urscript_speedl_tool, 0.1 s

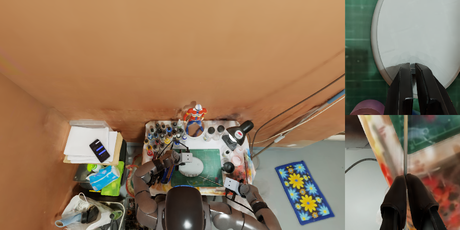R 308 1077 66, -34 93 11, 39 3 92, 3. L 63 1082 204, 47 88 -7, -1 -7 -100, 6. Camera 1110, 0 90 43, 100 1 0

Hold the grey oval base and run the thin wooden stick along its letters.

speedl(in_tool([0.129, -0.036, 0.034, 0.19, 0.01, -0.44]), a=5) # right
rq_move(255) # right
speedl(in_tool([0.000, 0.008, -0.002, -0.04, -0.02, -0.02]), a=5) # left
rq_move(255) # left
